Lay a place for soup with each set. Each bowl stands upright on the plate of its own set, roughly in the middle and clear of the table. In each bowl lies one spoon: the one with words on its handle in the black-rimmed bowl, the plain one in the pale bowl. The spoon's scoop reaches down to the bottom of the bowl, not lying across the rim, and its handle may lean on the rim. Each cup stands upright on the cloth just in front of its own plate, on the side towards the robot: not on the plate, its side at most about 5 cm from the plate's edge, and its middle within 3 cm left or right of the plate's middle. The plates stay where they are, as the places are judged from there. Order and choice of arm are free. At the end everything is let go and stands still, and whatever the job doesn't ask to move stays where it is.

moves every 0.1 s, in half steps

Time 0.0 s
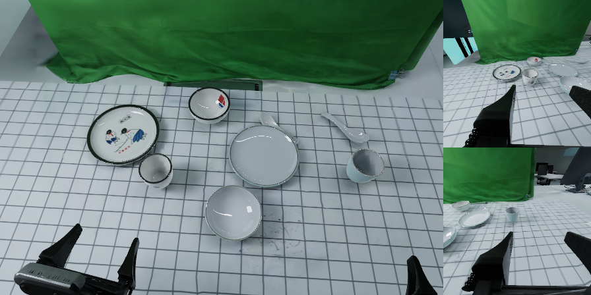C560 R591632266513531594599500486099 L447630279521525595597504477099

R498482506496498498463
R497464510492496497463
R492424529483492491477
R491394545479490488500
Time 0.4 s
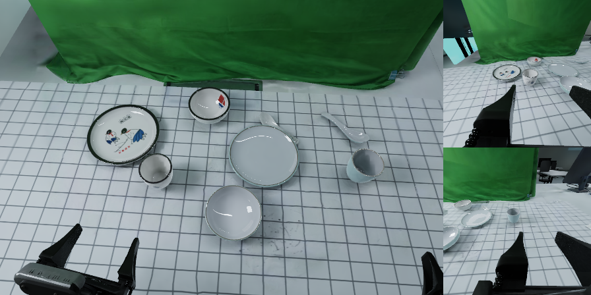C560 R591625269511536592599498489063 L447630279521525595597504477099

R489380571473484484500
R487380591471482482500
R485402613467478482500
R482420628465476485500
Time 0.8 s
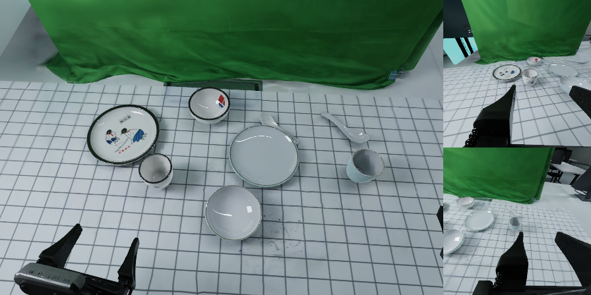C560 R588605284506550586599488500063 L447630279521525595597504477099

R481450642465472489500
R483470648467472490500
R483498652469472490500
R484516654469472492500
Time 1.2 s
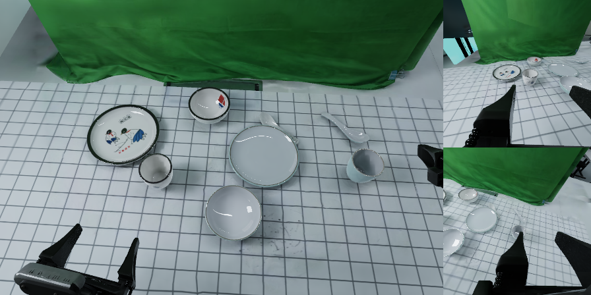C560 R585602310497567575597484518063 L447630279521525595597504477099

R483542650469472494500
R483554646474470496500
R482574636476470498500
R482586630478470498500
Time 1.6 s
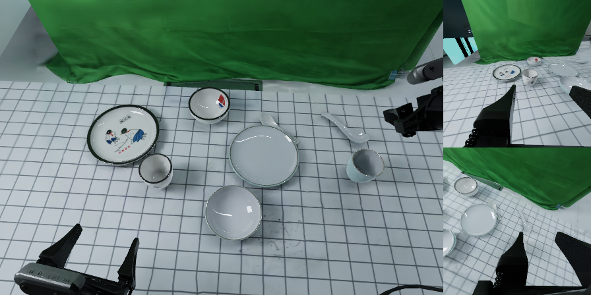C560 R582613334487578562592486536063 L447630279521525595597504477099

R483600618478470500500
R482606610480470502500
R479618596480470504500
R481626588482470503500
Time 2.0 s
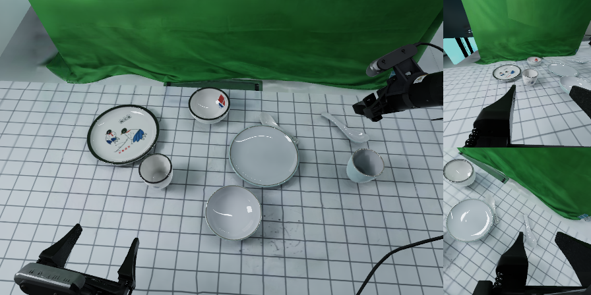C560 R578632353478584549585492553062 L447630279521525595597504477099

R481626572484472505500
R481624562486472505500
R485596541490478505500
R490568527492484505500
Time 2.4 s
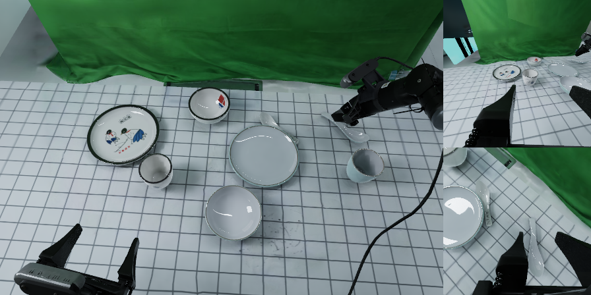C560 R575653362470587538577499564062 L447630279521525595597504477099

R497530514496490502500
R501506508
R502494502
R502492500
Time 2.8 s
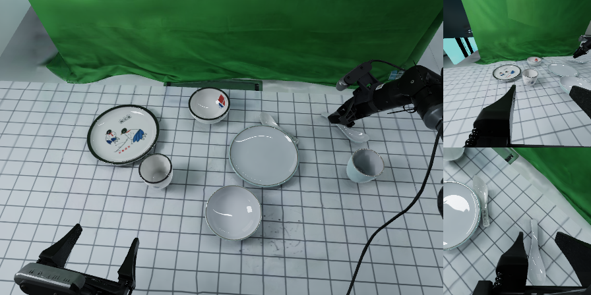C560 R574656363468588536575500566062 L447630279521525595597504477099

R502494500
R502494500
R504496500
R504498500
hold
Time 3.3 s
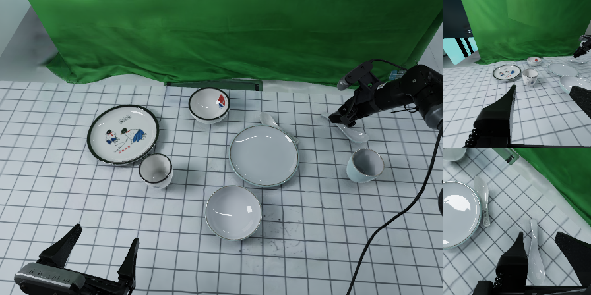C560 R574656363468588536575500567062 L447630279521525595597504477099

hold
hold
hold
R498512504500502500481
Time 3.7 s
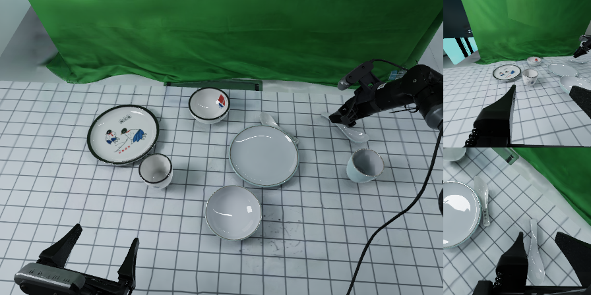C560 R575656363468588536575500567058 L447630279521525595597504477099

R497524508500502500481
R491548515502502500490
R488566523502504500500
R484572525
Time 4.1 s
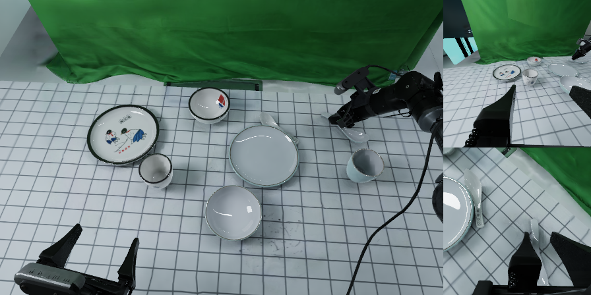C560 R575663365468588536576501565044 L447630279521525595597504477099

R482570521
R483548517
R485528515
R486530505
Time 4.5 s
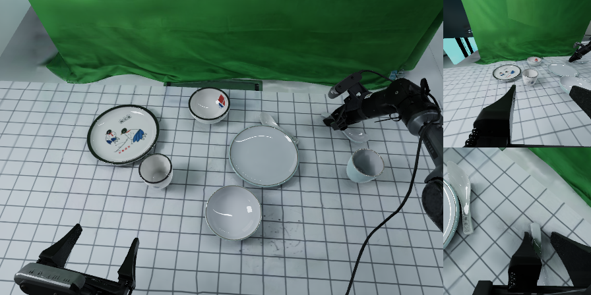C560 R574668367468587538576500565044 L447630279521525595597504477099

R488530501
R490530497498498500485
R490530497498498498485
R492530495498498498492
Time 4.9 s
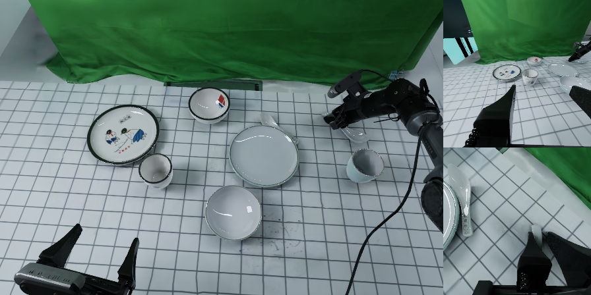C560 R573668368467586539576500565029 L447630279521525595597504477099

R491530493
R493530492
R493530492
R493528492494500498471
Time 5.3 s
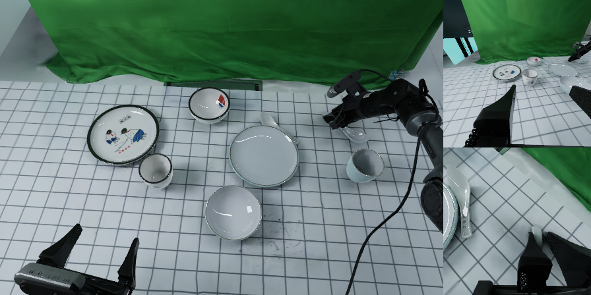C560 R573668369468586540576499565023 L447630279521525595597504477099

R495526490494500498471
R500500500500500500485
R500500500500500500485
R502504500500500500485
hold
R500494498
R500486498
R500466498
R500446498
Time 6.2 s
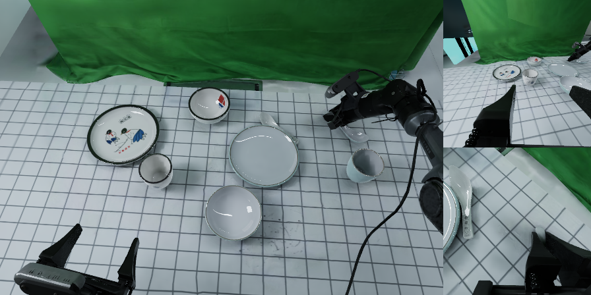C560 R572668369468586540576498565016 L447630279521525595597504477099

R500448498
R500450502
R500456504
R501456508
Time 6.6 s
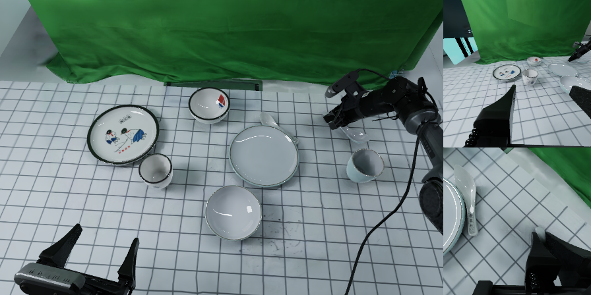C560 R572667367467587537575500566016 L447630279521525595597504477099

R501456508
R501456508
R501462508
R500474504
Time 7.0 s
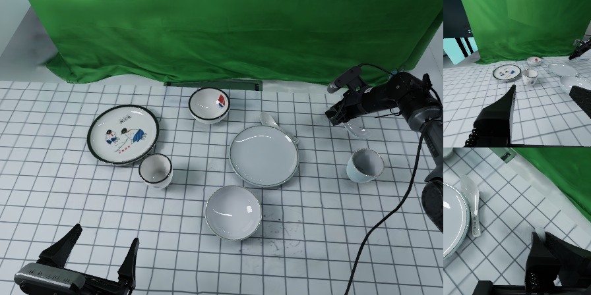C560 R572663368467586539575499566016 L447630279521525595597504477099

R502488502
hold
hold
hold
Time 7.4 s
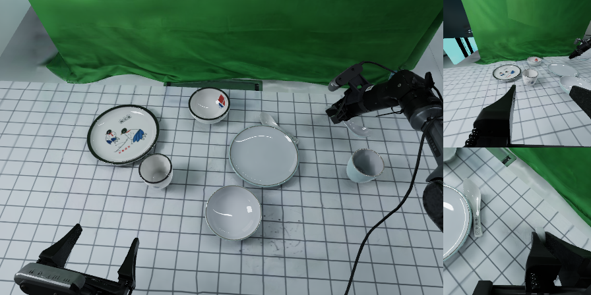C560 R572661368467586539575498566016 L447630279521525595597504477099

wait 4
R484498501502500502490
R466496503504500504490
R424486504511500507490
R386474505515502513490
R352462499521502516490
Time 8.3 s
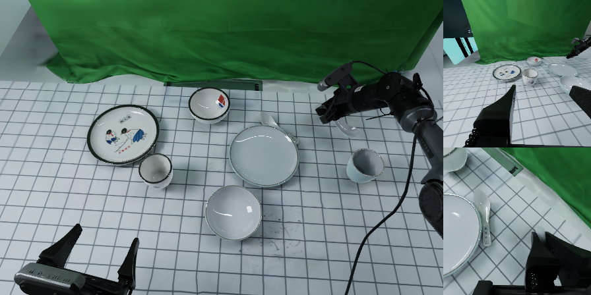C560 R561659368465583543575498566016 L447630279521525595597504477099

R337454494524502520490
R338452484524506520490
R342452476522508522490
R349452461522510522490
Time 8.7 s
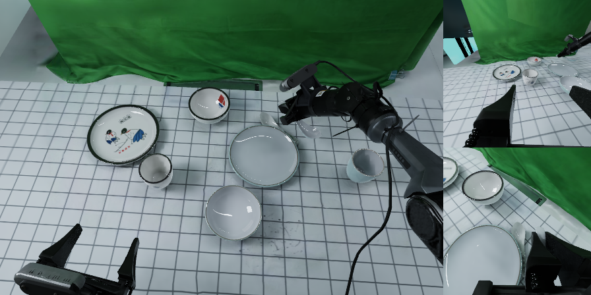C560 R538653366458575552576497565016 L447630279521525595597504477099

R354454451520512523490
R365456436520514523490
R370458424518516523490
R385464406518518521490
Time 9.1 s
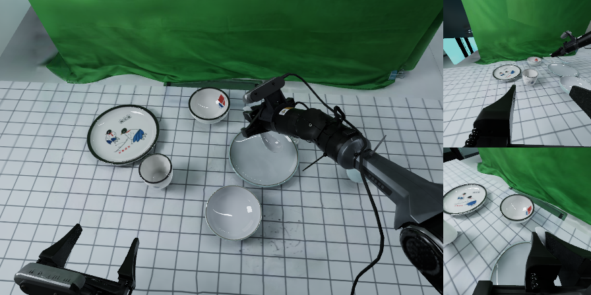C560 R511646354453563562580500560016 L447630279521525595597504477099

R396468396518520521490
R419478380515522517490
R436484368515524515490
R464498366515526511490
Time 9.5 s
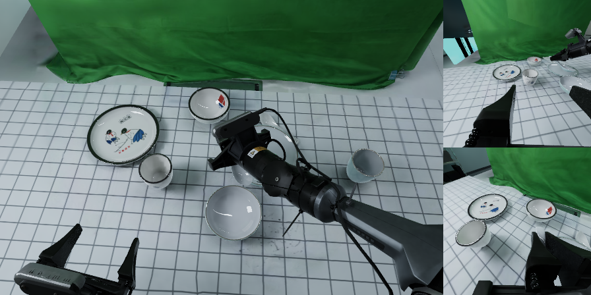C560 R496642333455553571585502553016 L447630279521525595597504477099

R484510367515526507490
R504534393512522501490
R514550419510518499490
R515558457508514497490
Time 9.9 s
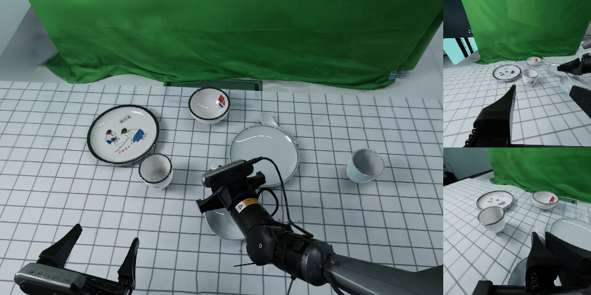C560 R494647315461548578590501544016 L447630279521525595597504477099

R513560481506510498490
R510550493504504498490
R508538495
R506520496
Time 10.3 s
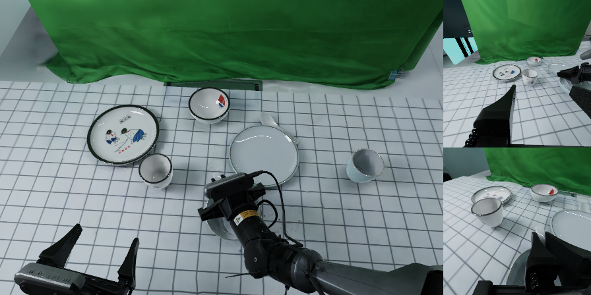C560 R495654314463548580591502541016 L447630279521525595597504477099

R506512498
R506510498504500496519
R506510498504500496519
R506510498504500496515
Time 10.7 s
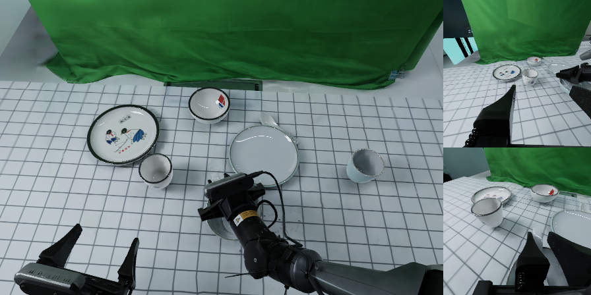C560 R495654314463547580591501541033 L447630279521525595597504477099

R506510498
R506510496
R504506498
R502504498
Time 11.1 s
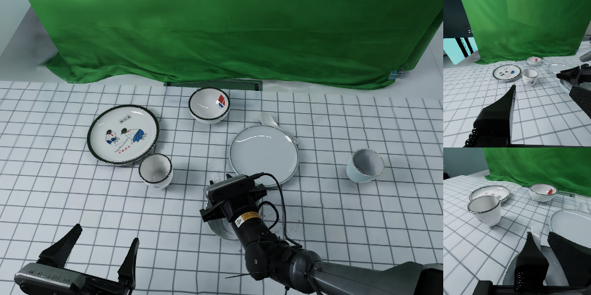C560 R496655314464547581591500541034 L447630279521525595597504477099

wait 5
R502490494
R503480490
R495458490498496504500
R487438493497494508500
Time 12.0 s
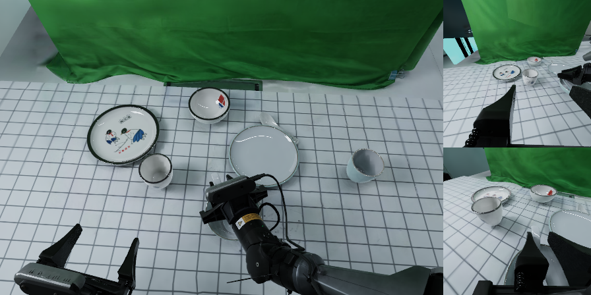C560 R496652313463546580591500542034 L447630279521525595597504477099

R457432519489486515528
R429434544486478521528
R422448580477472520515
R430462604473468512500
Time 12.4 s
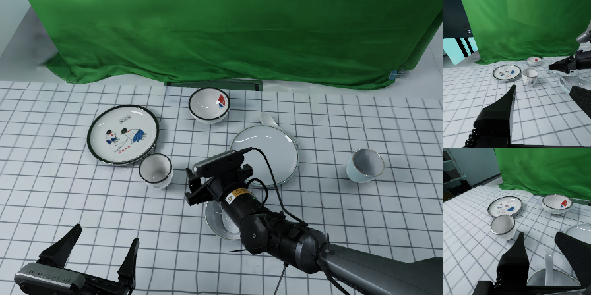C560 R485642321449548572585513551061 L447630279521525595597504477099

R469494619468474498500
R499512614469480488500
R518516583477490486500
R552524582478502478500
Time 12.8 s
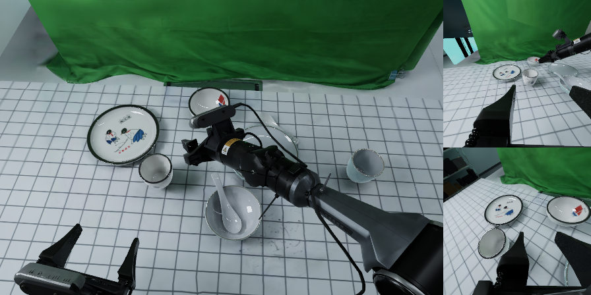C560 R482644336444558559580519557061 L447630279521525595597504477099

R581528592478508470500
R612530602477518468500
R634530600477524466500
R639526584481528467500
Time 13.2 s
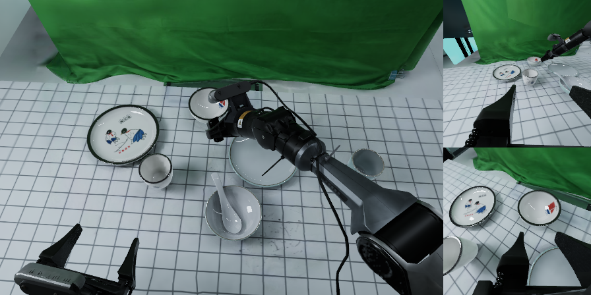C560 R499651353461574555587510548061 L447630279521525595597504477099

R636520572484530469500
R608510550488524477500
R583502536493520483500
R550494518495512490500
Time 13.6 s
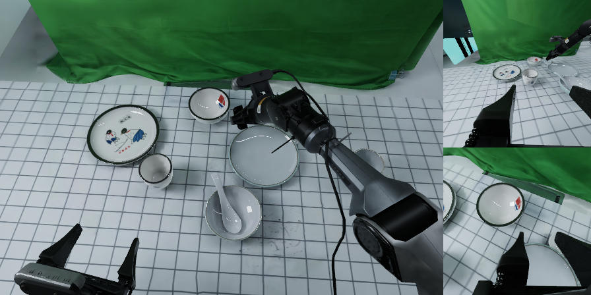C560 R514654361477581554593501538061 L447630279521525595597504477099

R525490510498506496500
R512488505
R510490503
R510490503
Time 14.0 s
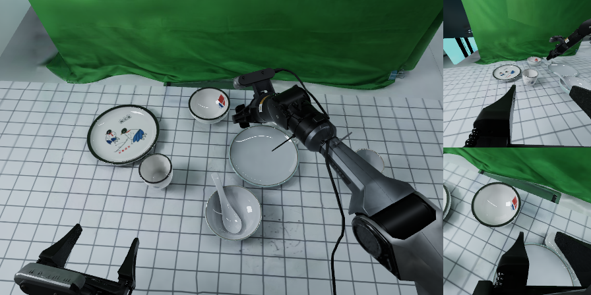C560 R516654362480582553593500536061 L447630279521525595597504477099

R510490503
R508490503
R506490504
R502492502
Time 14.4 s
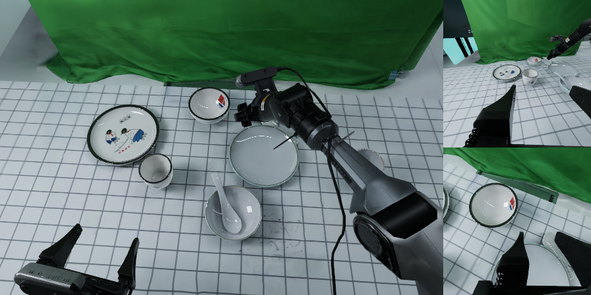C560 R518653362481582553594499535061 L447630279521525595597504477099

R500496500
hold
hold
R498502500500500500460
R498504500500500500460
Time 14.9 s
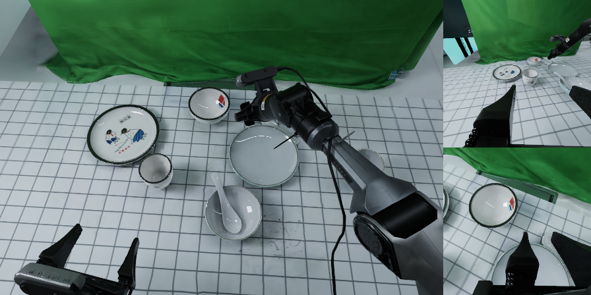C560 R518653362481582553594499535038 L447630279521525595597504477099

R498512502500500500460
R498520504500500500472
R496530506500500500487
R496538506
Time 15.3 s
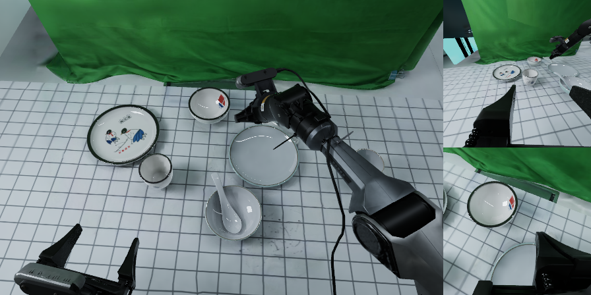C560 R518655362481583553594499535000 L447630279521525595597504477099

R497546510
R497550510
R503552510
R509550509
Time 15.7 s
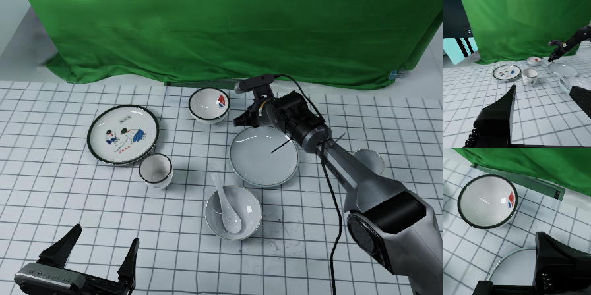C560 R517661364480582553594500535000 L447630279521525595597504477099

R523542512
R531534514
R544526519
R552520520500502500500
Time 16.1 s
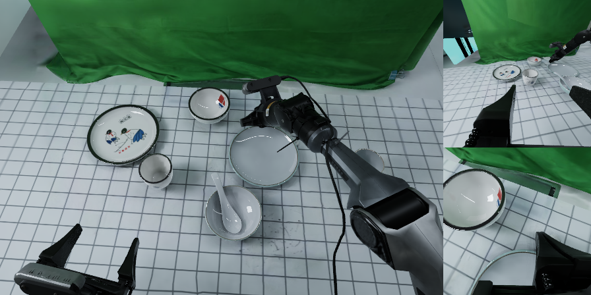C560 R523664366481582554594500534000 L447630279521525595597504477099

R562520523502508498500
R570520527502514498500
R576516526502522500500
R582514524504530500500
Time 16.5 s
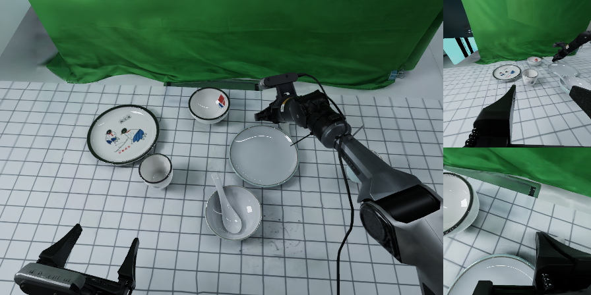C560 R532665370484582555596500528000 L447630279521525595597504477099

R585514516504536502500
R587510509504538502500
R584502502506538502500
R584500496506540500500
